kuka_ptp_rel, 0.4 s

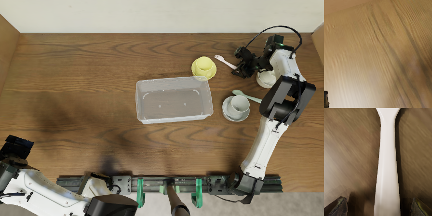R joints -18 149 126 -57 -28 -68, 536 -346 15, 29 40 -87, 79 -62 -2, 52. L joints 69 55 45 -35 0 1, 100 523 201, 23 66 -71, 94 -34 -1, 92. Camera 63 32 788, 32 0 -95, 0 -100 0

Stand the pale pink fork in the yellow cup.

R: PTP_REL {A1 0.02, A2 0.48, A3 0.11, A4 0.36, A5 0.01, A6 0.02}
R: GRIP(52.0)
L: GRIP(92.7)
